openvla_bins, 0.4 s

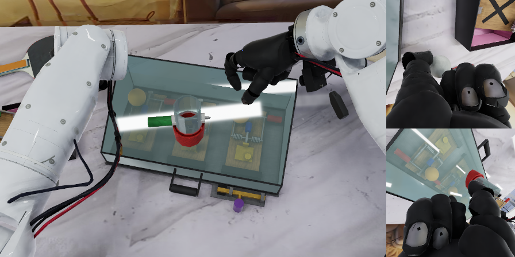R 94 -66 634, -33 81 47, 18 55 -82, 37, tips -61 -107 191, -49 -154 203, -50 -116 104, -25 -109 113, -14 -107 107. L -231 -103 757, 5 48 88, -74 -57 35, 35, tips -25 113 211, -11 149 211, -23 116 122, -2 109 119, 11 106 111. Camera 698, -4 -48 -88

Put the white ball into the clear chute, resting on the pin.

128 128 128 128 128 128 108 128 128 128 128 128 128 128 128 128 128 128 128 128 128 128 157 114 66 140 153 138 72 128 128 128 128 128 128 128 128 128 128 128 128 128 128 128
